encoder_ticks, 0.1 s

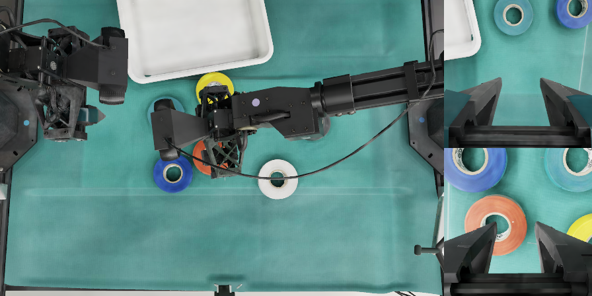R joints 4 23 1 1 50 -5, -44 31 53, -4 25 -97, 99 15 0, 39. L joints -1 -27 34 0 68 -2, -2 202 178, 0 -24 -97, -100 -3 1, 40. Camera -159 15 769, 14 -1 -99, 0 -100 1
2098,2313,2058,2060,2615,1994,39,2042,1743,2439,2048,2818,2028,40

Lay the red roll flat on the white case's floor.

2094,2326,2064,2060,2597,1993,40,2042,1743,2439,2048,2818,2028,40
